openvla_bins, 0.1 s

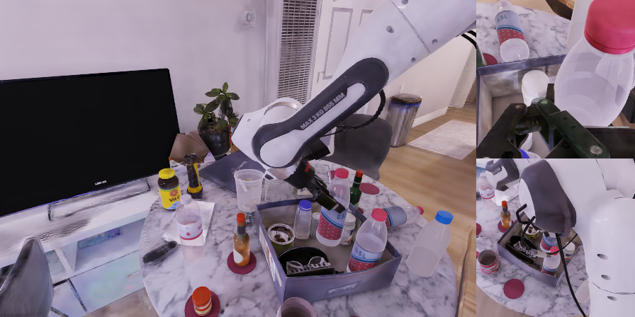R 270 119 628, 80 57 19, -5 38 -92, 66. Camera 600, -2 -89 -46

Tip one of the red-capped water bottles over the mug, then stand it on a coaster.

128 128 128 128 128 127 75
